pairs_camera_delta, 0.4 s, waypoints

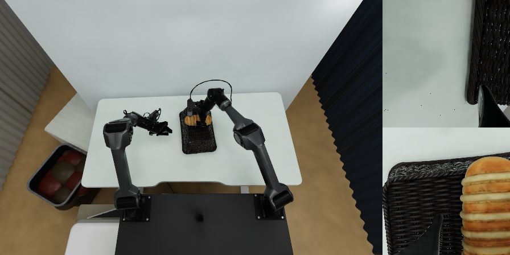R 34 -49 1170, -31 47 83, 0 -87 49, 99. L -128 25 1187, 72 29 64, 69 -41 -60, 24. Camera 1144, -1 -47 -88

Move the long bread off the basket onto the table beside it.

R: position x=+2 y=+8 z=+16 rotation rx=+0.3 ry=-0.3 rz=+0.2 grip=+1 | L: position x=+0 y=+0 z=+0 rotation rx=+0.0 ry=+0.1 rz=+0.0 grip=-2
